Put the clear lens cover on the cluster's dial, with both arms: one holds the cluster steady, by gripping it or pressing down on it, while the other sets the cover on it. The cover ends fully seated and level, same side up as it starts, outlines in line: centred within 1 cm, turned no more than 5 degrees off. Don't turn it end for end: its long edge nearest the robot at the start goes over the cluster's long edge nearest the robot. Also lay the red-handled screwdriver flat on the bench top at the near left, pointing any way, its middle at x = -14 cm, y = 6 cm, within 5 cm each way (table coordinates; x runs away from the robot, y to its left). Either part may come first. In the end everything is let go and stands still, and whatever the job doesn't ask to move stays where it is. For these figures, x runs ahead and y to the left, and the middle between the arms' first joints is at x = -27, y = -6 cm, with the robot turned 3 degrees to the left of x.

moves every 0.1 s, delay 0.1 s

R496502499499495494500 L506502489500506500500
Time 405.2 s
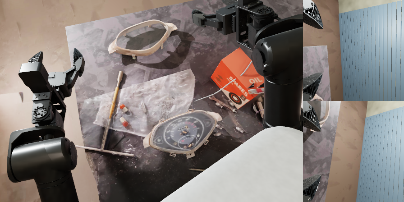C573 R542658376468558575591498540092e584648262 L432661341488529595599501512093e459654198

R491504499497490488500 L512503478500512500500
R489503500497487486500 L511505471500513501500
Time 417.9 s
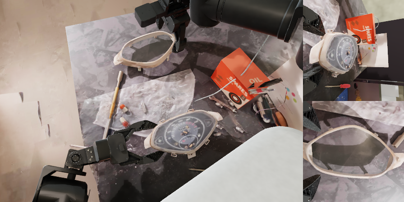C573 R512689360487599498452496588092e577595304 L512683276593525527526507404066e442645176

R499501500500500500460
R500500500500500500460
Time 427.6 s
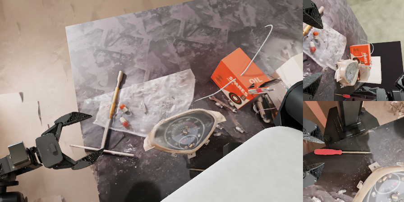C573 R563681252485598491507510599044e639589280 L469668279587524543542507410093e428634169

R500500497
R500500497
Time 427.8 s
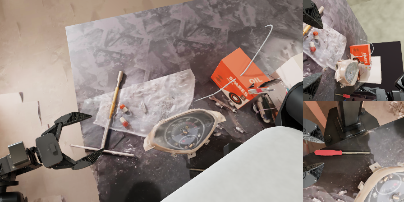C573 R563681251485598491508510599044e639589280 L469668279587524543542507410093e428634169

R500500497
R500499497
R500499498
hold
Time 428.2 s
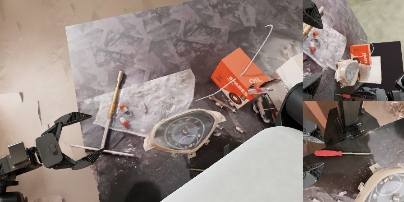C573 R563681251485598491508511599044e639589280 L469668279587524543542507410093e428634169

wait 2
R498510499
R496518499
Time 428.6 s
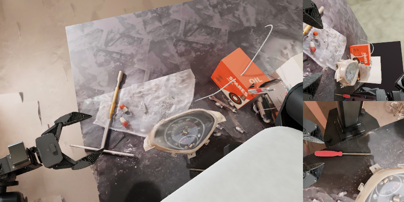C573 R563682251485598491507511599044e639589280 L469668279587524543542507410093e428634169

R497520497
R498516497500501499495
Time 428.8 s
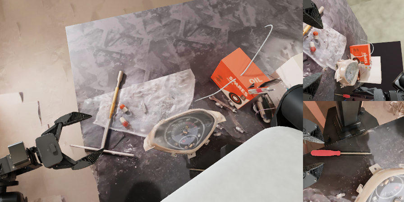C573 R562685251485598491508510599044e638591281 L469668279587524543542507410093e428634169

R499513498500501499495
R500511499
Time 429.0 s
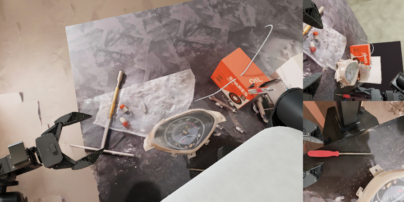C573 R561688250485598491508510599042e637593281 L469668279587524543542507410093e428634169

R500510499
R499509499
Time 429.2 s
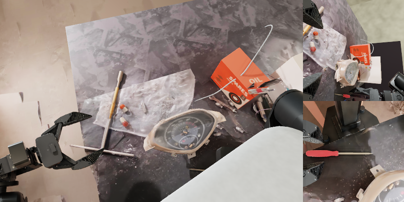C573 R561690250485598491508510599040e636594282 L469668279587524543542507410093e428634169

R499506499
R500506500
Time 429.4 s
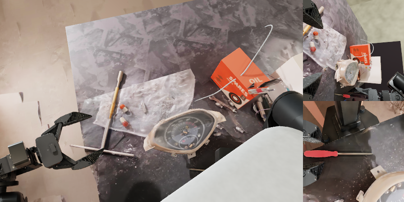C573 R561691249485598491508511599040e636595282 L469668279587524543542507410093e428634169

R500507500
R500506500
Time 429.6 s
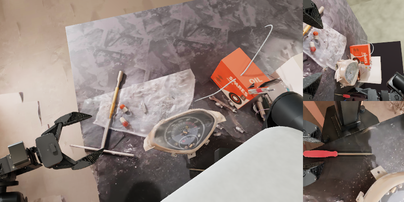C573 R561692249485598491508510599040e635595282 L469668279587524543542507410093e428634169

R500504500500500500460
R500502501500500500460
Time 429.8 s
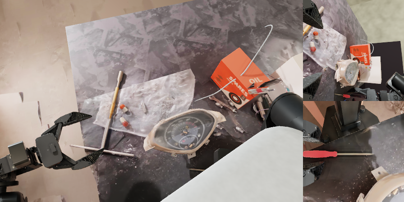C573 R561693249485598491508510599035e635596282 L469668279587524543542507410093e428634169

R500501500500500500470
R500501501500500500483
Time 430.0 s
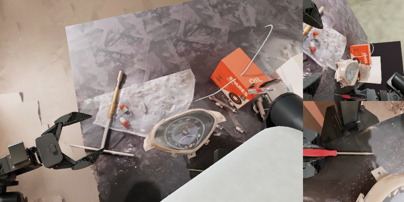C573 R561694249485598491508511599018e635596282 L469668279587524543542507410093e428634169

R500501501500500500483
R500501501500500500483
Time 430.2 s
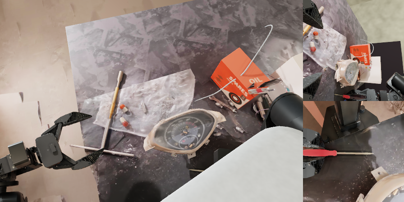C573 R560694249485598491508511599018e635596282 L469668279587524543542507410093e428634169

hold
hold
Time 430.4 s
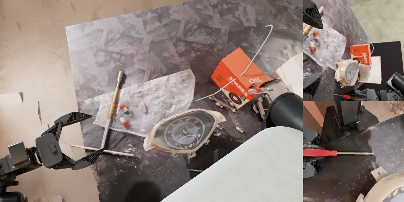C573 R560694249485598490508511599018e635596282 L469668279587524543542507410093e428634169

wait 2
R493482500500494499490
R486464498500489500490
R471467503502484502490
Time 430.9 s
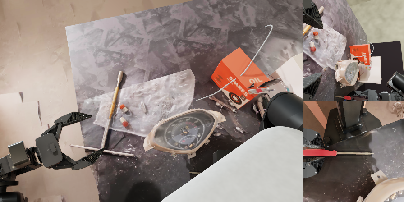C573 R560689248487598488504513599018e632595285 L469668279587524543542507410093e428634169

R466479504502482501490
R474490504501487501490
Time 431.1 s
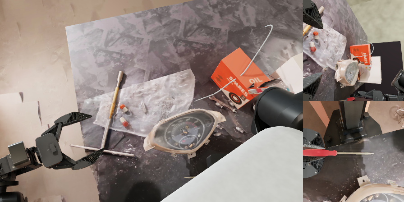C573 R554683247488598487492512599018e624594292 L469668279587524543542507410093e428634169

R474494505501489501490e462503519
R469496502501487500490
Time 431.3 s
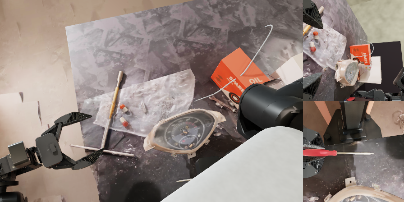C573 R549682248489598486483512598018e615594297 L469668279587524543542507410093e428634169

R467496501501488501490
R468498500500490501490
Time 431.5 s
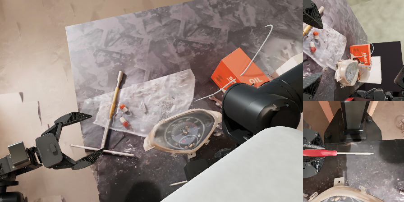C573 R543681248490598486475511596018e606595301 L469668279587524543542507410093e428634169

R465499498499492500490
R461499498499493500490
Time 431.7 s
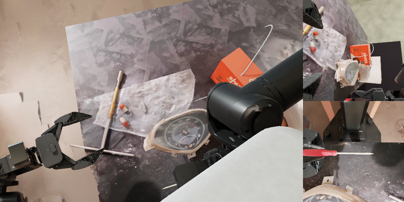C573 R537681248491598484468512594018e597595303 L469668279587524543542507410093e428634169

R473498499499496500490
R473499498
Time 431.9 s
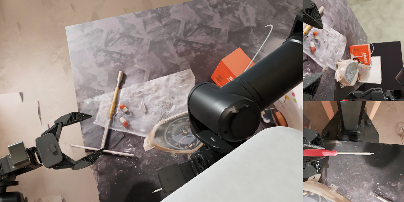C573 R530681247492598483464513593018e588595304 L469668279587524543542507410093e428634169

R469501496499499499490e464494502
R463502495499498500490e459494500
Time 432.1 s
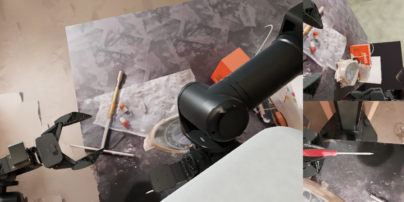C573 R524681246492598482464514592018e582595304 L469668279587524543542507410093e428634169

R475502499
R475503498499499500490
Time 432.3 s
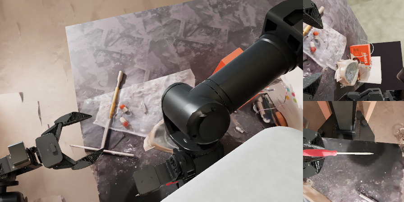C573 R518682245492598481463515592018e575594304 L469668279587524543542507410093e428634169

R468504496498500499490
R462504494
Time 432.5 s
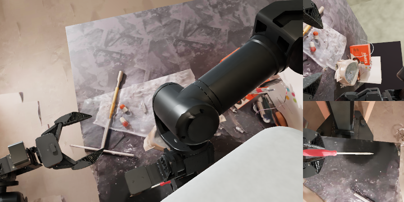C573 R513682245493598480463516591018e570594304 L469668279587524543542507410093e428634169

R476502496
R483512496499499500490
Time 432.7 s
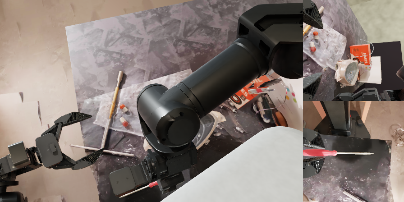C573 R506683243493598480463517591018e564595302 L469668279587524543542507410093e428634169

R482524496
R487520495
